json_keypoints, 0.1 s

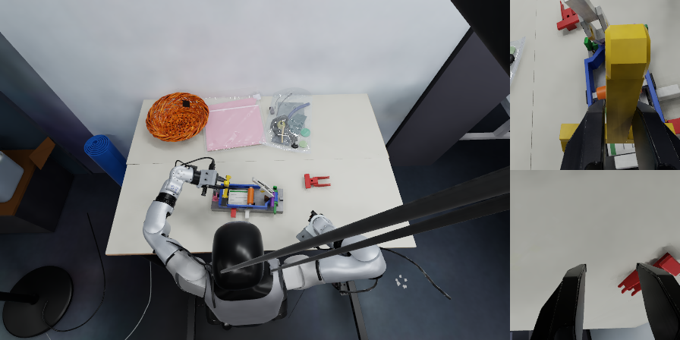R 207 -262 88, 43 -13 -89, 68 70 22, 32. L 327 63 181, -3 -86 -51, -94 21 -28, 14. Camera -104 -33 1046, 49 -1 -87, -5 -100 -2
{"right": {"points": [155.6, -246.5, 195.4, 189.1, -280.4, 82.2, 224.4, -244.1, 93.7]}, "left": {"points": [331.2, 166.3, 242.5, 311.1, 66.7, 176.4, 342.9, 59.7, 186.0]}}

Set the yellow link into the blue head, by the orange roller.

{"right": {"points": [175.6, -230.0, 208.9, 214.0, -255.8, 95.1, 247.7, -218.4, 110.1]}, "left": {"points": [326.5, 174.1, 256.2, 314.6, 75.6, 188.1, 332.6, 70.5, 195.2]}}
